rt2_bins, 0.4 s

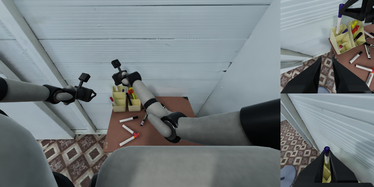R 644 232 222, 61 63 -47, 70 -71 -5, 13. L 508 348 204, 66 -25 -71, -35 -94 0, 29. Base. Camera 63 58 665, 70 0 -72, 0 -100 0

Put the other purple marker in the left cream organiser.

0 128 124 87 126 128 128 255 128 128 128 128 128 128 171 128 128 128
